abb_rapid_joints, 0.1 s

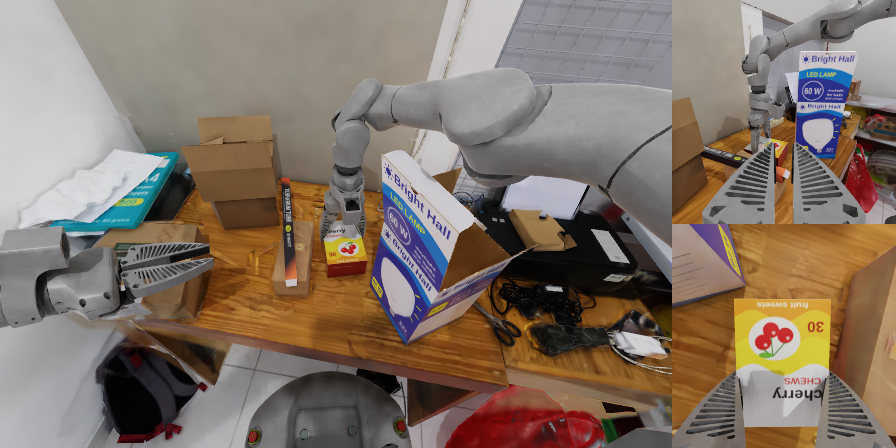R joints 37 2 -131 -31 -9 59 41, 564 -49 65, 0 0 -100, -8 100 0, 109. L joints 121 57 -45 -117 -54 -13 -59, 332 216 297, 42 -87 -25, -90 -43 0, 22. Base. Head -4 48. Camera 55 22 679, 67 -7 -74, -6 -100 4
T_ROB_R: MoveAbsJ [36.9,1.5,-131.0,-30.6,-9.1,59.5,41.3], vmax, fine, tool0;
T_ROB_R: g_MoveTo 108.9;
T_ROB_L: MoveAbsJ [120.8,57.2,-45.5,-116.7,-54.2,-12.5,-58.8], vmax, fine, tool0;
T_ROB_L: g_MoveTo 22.3;
Set_base [0.0,0.0,0.0];
Set_head [-4.1,48.2];

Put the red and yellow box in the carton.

T_ROB_R: MoveAbsJ [37.7,1.2,-131.1,-32.1,-7.9,59.3,42.0], vmax, fine, tool0;
T_ROB_R: g_MoveTo 101.8;
T_ROB_L: g_MoveTo 23.6;
Set_base [-0.1,-0.1,0.0];
